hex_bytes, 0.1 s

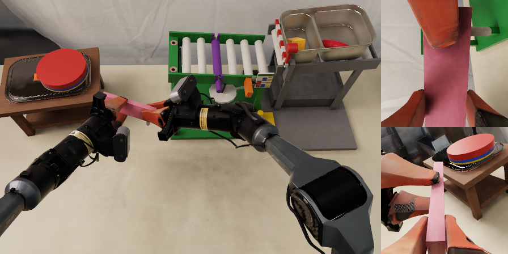R -96 625 413, -94 23 25, 32 33 89, 16. L -163 627 424, 44 31 84, -12 95 -29, 38. Camera 849, 0 86 51, 100 0 0

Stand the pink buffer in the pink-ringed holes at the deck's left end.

8047FE805800800800DAA800800800800800800FFF
